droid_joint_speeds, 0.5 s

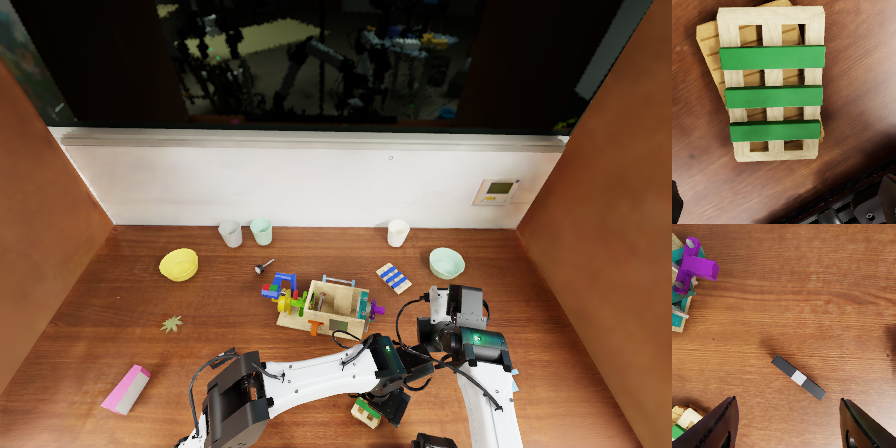R joints -10 57 55 -58 -5 -10, 248 -277 201, 50 1 -87, 2 -100 0, 45. L joints -73 119 101 -69 0 -37, 128 -143 102, 0 -5 -100, -57 -82 4, 91. Camera -57 -32 886, 69 -3 -73, -1 -100 3

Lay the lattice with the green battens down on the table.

[0.02, -0.01, 0.00, 0.00, 0.02, 0.01, 0.52, -0.02, 0.04, -0.05, 0.03, -0.02, -0.03, 0.03]
